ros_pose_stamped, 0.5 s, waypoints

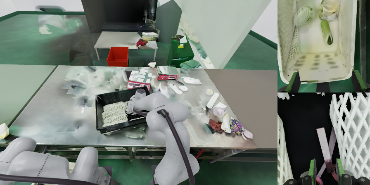R 562 -45 66, 4 10 -99, 99 15 5, 37. L 40 749 -165, 2 15 -99, 99 -11 0, 88. Camera -89 -26 1099, 67 -3 -74, -3 -100 2
right_pose: {position: {x: 0.5622, y: -0.0451, z: 0.0662}, orientation: {x: -0.652, y: -0.757, z: -0.050, w: 0.018}}
right_gripper: {position: 0.0366}
left_pose: {position: {x: 0.0403, y: 0.7493, z: -0.1652}, orientation: {x: -0.743, y: -0.665, z: -0.058, w: 0.049}}
left_gripper: {position: 0.0876}

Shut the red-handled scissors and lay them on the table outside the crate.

right_pose: {position: {x: 0.5625, y: -0.0439, z: 0.0615}, orientation: {x: -0.652, y: -0.756, z: -0.056, w: 0.013}}
right_gripper: {position: 0.0361}
left_pose: {position: {x: 0.0402, y: 0.7494, z: -0.1654}, orientation: {x: -0.743, y: -0.665, z: -0.058, w: 0.049}}
